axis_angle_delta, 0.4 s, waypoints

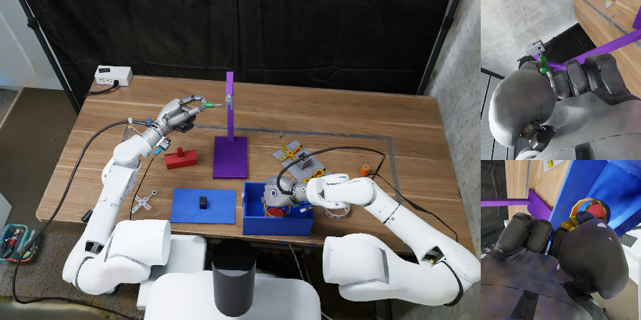R 373 -82 127, 38 -7 -92, -20 -98 -1, 17, tips 12 -145 236, 16 -175 240, 17 -136 140, 37 -141 133, 51 -143 120. L 569 172 325, 14 -98 16, 94 8 -33, 13, tips -33 151 235, -32 172 236, -8 145 143, 13 145 141, 30 153 122. Camera -339 -14 1292, 59 5 -81, 9 -100 1

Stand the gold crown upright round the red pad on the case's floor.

right position: -0.2 0.1 -1.7; rotation: 0.59 0.75 -0.31 0.5; gripper: 0.0; index: 0.0 0.0 0.0
left rotation: 0.11 -0.10 0.99 0.1; gripper: 0.0; thumb: 0.0 0.0 0.0; ring: 0.0 0.0 0.0
